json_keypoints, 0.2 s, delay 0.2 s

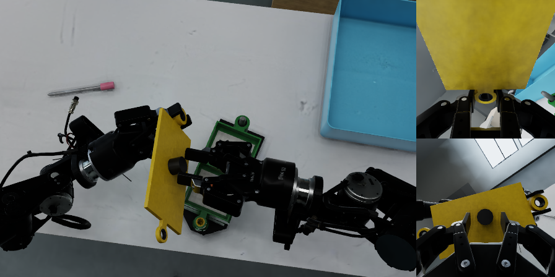R 311 46 307, 9 100 -2, 82 -8 -57, 52. L 403 72 267, 51 -81 29, -28 -48 -83, 31. Camera 174 -2 1019, 25 3 -97, 11 -99 0
{"right": {"points": [300.7, -73.5, 309.6, 281.7, 49.0, 327.7, 340.6, 43.1, 287.1]}, "left": {"points": [341.1, 169.0, 232.0, 395.8, 60.0, 245.6, 410.0, 84.4, 288.1]}}

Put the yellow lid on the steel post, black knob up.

{"right": {"points": [301.8, -66.4, 310.9, 299.2, 54.3, 317.0, 323.4, 52.0, 300.3]}, "left": {"points": [341.2, 169.5, 231.8, 400.4, 68.0, 258.2, 406.0, 77.6, 274.8]}}
